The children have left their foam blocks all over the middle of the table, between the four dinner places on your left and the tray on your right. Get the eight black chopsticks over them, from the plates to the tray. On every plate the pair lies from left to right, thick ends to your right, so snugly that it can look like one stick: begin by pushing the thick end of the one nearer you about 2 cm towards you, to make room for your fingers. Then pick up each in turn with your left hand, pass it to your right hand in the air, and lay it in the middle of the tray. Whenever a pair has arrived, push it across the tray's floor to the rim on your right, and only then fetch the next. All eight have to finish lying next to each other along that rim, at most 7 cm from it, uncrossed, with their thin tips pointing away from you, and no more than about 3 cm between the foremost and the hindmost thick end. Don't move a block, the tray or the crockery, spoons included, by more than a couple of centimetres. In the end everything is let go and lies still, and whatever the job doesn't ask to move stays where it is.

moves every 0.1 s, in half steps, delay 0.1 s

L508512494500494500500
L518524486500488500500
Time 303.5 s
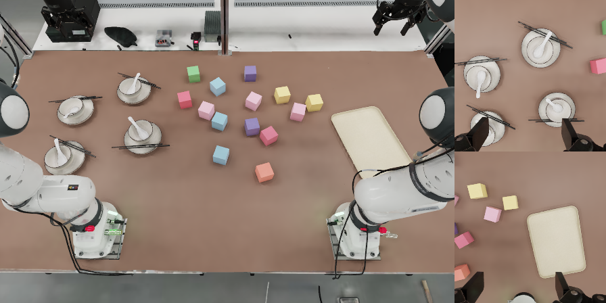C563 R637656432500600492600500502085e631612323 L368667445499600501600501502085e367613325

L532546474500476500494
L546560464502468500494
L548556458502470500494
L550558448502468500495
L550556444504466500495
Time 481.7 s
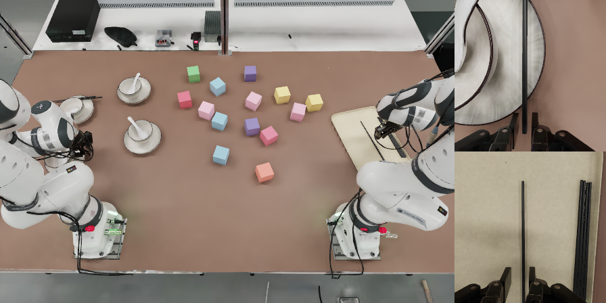C563 R680767399500600500597501525025e643615329 L339777384500600500539500592011e358614328

R428448514500500504509 L500498502500500500494
R436444512500498502509 L498498502500500500494
R434438510500498500508 L500486506500500500494
R432438508500500500508 L502476508
R440448504500502500507 L502472510
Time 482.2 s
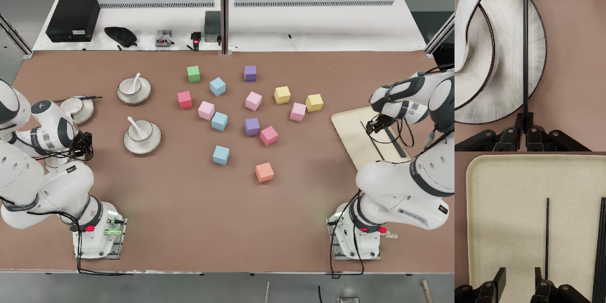C563 R668762403495600499596505526040e638613326 L339777384500600500539500592005e359614327

R432454506500504500504 L504464514
R424458506500506502500 L506460514
R434466504500506502500 L504464512
R428470506498506502500 L518458514
R424474508498508504500 L532452514
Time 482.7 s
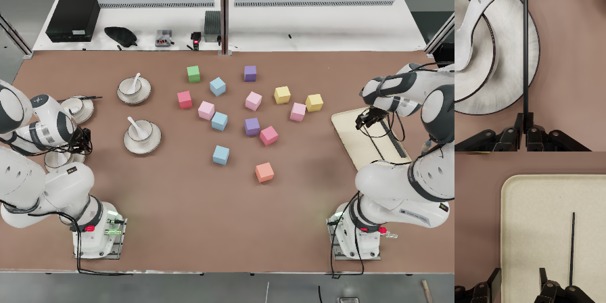C563 R654755405492600498596509526048e631612322 L340771385500600500539500592005e365612321

R434478508498508504500 L536456514
R436480510500508504500 L542444512
R438482512500508502500 L544432508
R436482512500508502500 L548422504504502502494
R450484508500506502500 L536434504
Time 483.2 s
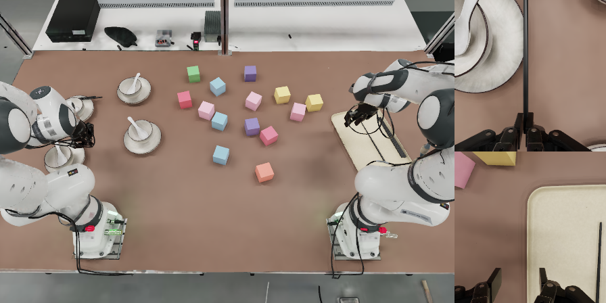C563 R641754408487599497596513523048e629612321 L348762387501600499540501591005e373611310

R450484508500506502500 L550450506506504502494
R448484510498508502500 L564470506506508500494
R440484512498508504500 L582484506506512498494
R450486510500506502500 L568494504506508498494
R448488512500506504500 L570498506506510498494
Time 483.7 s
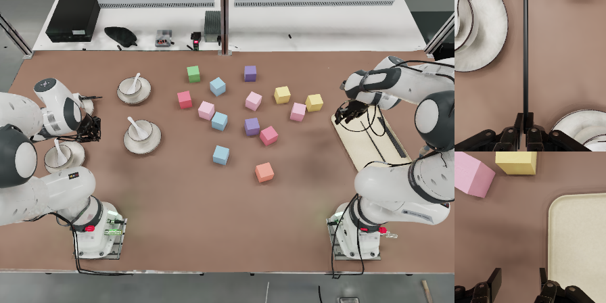C563 R630752410484599496596517522048e627612321 L360753389502600502547497588005e379613297

R446490512498508504500 L572502508506510498494
R440490514498508504500 L580502512508514498494
R450492514498508504500 L566504512508510500494
R446494516498506504500 L568504516508510500494
R444496516498508504500 L572504520510512498494
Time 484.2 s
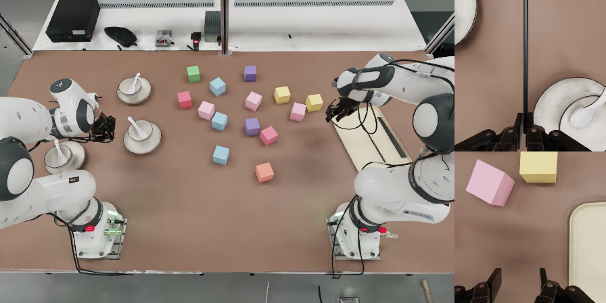C563 R619751412480598496596520520048e626612321 L375752389505600504556494583005e379613294

R436498518498508506500 L582504524510514498494
R446500518498508506500 L568504522510510498494
R444502518498506506500 L574506524508510496494
R442504520496508506500 L580508528508510494494
R434504522496508506500 L592510530508514494494
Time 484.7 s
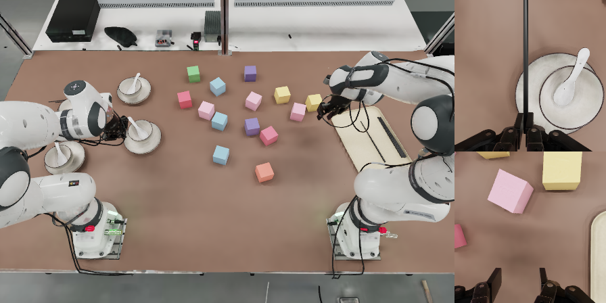C563 R609749413477597497596523518048e625612321 L388751391506599508564490576005e378613293

R444504522496508506500 L580512530506510494494
R442504522498506506500 L584516530504512494494
R440504522498508506500 L590520532502512492494
R434502524498508508500 L600520532502512490494
R446504522498508506500 L588522530502510490494
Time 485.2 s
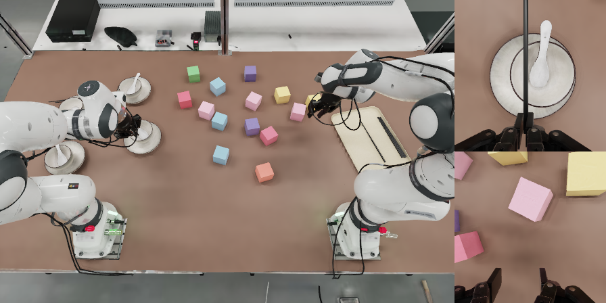C563 R598748416473596496595527516048e625613324 L403750393509599512572485568005e378613294

R444504524498508506500 L590522530502510490494
R442504526498508506500 L594522530502512490494
R434504528498508506500 L602520532502514490494
R444504526500508506500 L588520530502510490494
R442504526500508506500 L592520530502510490494
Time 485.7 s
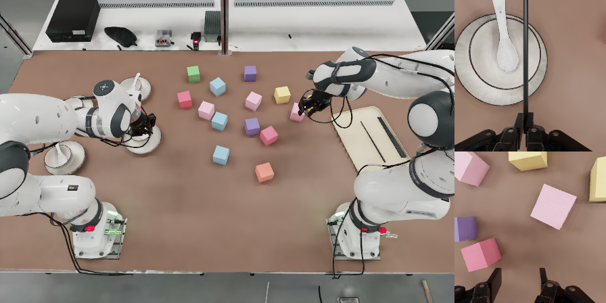C563 R587747418469595495594531514048e624613327 L418750395514598513578481559005e378612301

R440506528500508506500 L594520532502512490494
R434504530500510506500 L604520532502514490494
R444506528500508506500 L590520530502512490494
R442506528500508506500 L592522532502512490494
R440506530500508506500 L594522534502514490494
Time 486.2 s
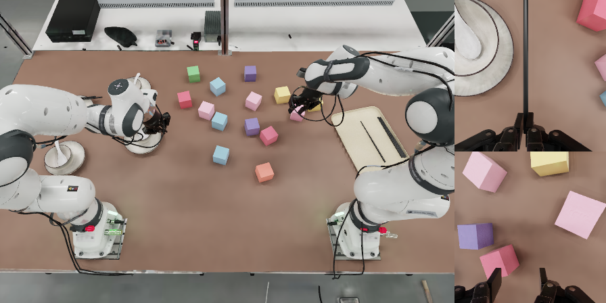C563 R576747420466594495593535512048e624614331 L433750397519597513583477551005e379612309

R432504532500510508500 L602522536502516490494
R442504528500510506500 L590522532500512490494
R440506528500510506500 L594522532500512490494
R438506530502510506500 L600522534500512488494
R432504532502510508500 L610520534502514488494
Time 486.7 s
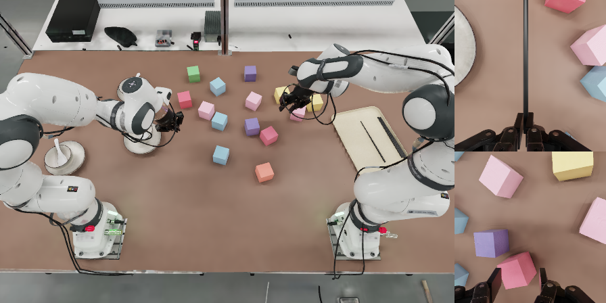C563 R566746422462592495592538510048e624616335 L447750399523596513588474541005e380613319

R442504528500508508500 L596520532500510488494
R440504528500508508500 L598522532500510488494
R438504530500508508500 L600522534500512486494
R432504532500510508500 L608522536500514486494
R440504530500508506500 L592522534500510488494
